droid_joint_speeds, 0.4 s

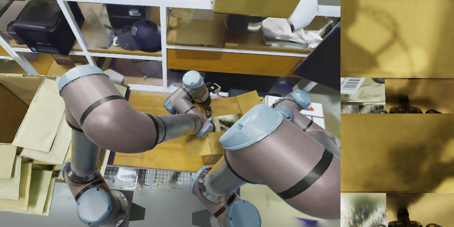R joints 47 -85 124 -109 -76 -146, 386 -339 227, -8 41 -91, -98 -20 0, 1. L joints 42 -64 109 -156 -102 29, 496 -176 227, 9 -41 -91, 98 21 0, 0. Camera -17 3 1090, 49 3 -87, 8 -100 1

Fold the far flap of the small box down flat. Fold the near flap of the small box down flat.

[0.00, 0.00, 0.00, 0.01, 0.00, 0.00, 1.00, 0.01, 0.00, 0.00, -0.01, -0.01, 0.01, 1.00]
